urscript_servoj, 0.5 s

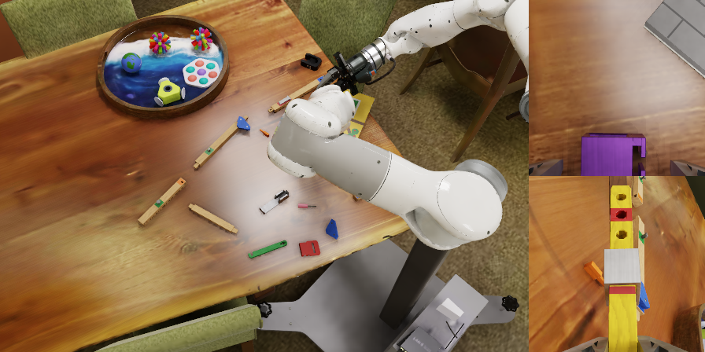R joints -3 -49 -53 -63 3 -54 -29, 520 -95 102, 29 90 -31, 52 13 85, 12. L joints -18 -66 46 -104 -141 24 31, 417 48 35, 23 -14 -96, -50 -87 0, 47. Camera -33 693 1204, 36 -36 -86, -71 -70 0
servoj([-0.0572, -0.8466, -0.9203, -1.0947, 0.0438, -0.9349, -0.5079]) # right
rq_move(218) # right
servoj([-0.3108, -1.1524, 0.7981, -1.8083, -2.4549, 0.4129, 0.5397]) # left
rq_move(107) # left

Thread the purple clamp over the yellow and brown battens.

rq_move(255) # right
servoj([-0.2885, -1.1650, 0.8001, -1.7851, -2.4447, 0.4066, 0.5330]) # left
